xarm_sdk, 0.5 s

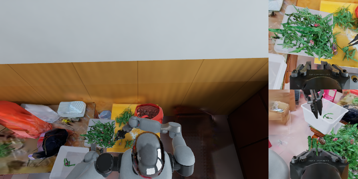R 259 261 238, -37 66 -65, 80 58 13, 6. L 181 385 266, 42 4 -91, 7 -100 -1, 30. Camera -115 40 1658, 56 2 -83, -1 -100 -3
right.set_servo_cartesian([258.9, 261.2, 238.0, 168.6, -48.4, 134.6])
right.set_gripper_position(49)
left.set_servo_cartesian([181.2, 385.0, 265.7, -179.6, -24.7, 4.0])
left.set_gripper_position(247)

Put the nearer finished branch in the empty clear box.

right.set_servo_cartesian([258.9, 261.0, 237.8, 168.6, -48.4, 134.6])
right.set_gripper_position(0)
left.set_servo_cartesian([223.0, 326.5, 253.1, -180.0, -24.9, -5.5])
left.set_gripper_position(249)
